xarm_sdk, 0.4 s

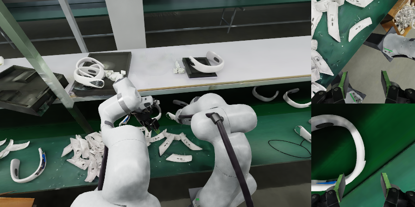R 586 -308 85, 36 -8 -93, -61 -77 -17, 68. L 331 8 346, -32 -41 -85, -57 -64 52, 64. Camera -81 21 1073, 64 -4 -76, -10 -99 -3
right.set_servo_cartesian([585.8, -307.8, 84.9, -169.7, -18.9, -41.8])
right.set_gripper_position(659)
left.set_servo_cartesian([331.0, 8.0, 346.2, 148.8, -1.5, -40.5])
left.set_gripper_position(622)

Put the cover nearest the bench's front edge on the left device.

right.set_servo_cartesian([551.3, -290.1, 102.0, -165.2, -5.4, -54.9])
left.set_servo_cartesian([298.0, -18.1, 292.8, 137.6, -10.8, -67.3])
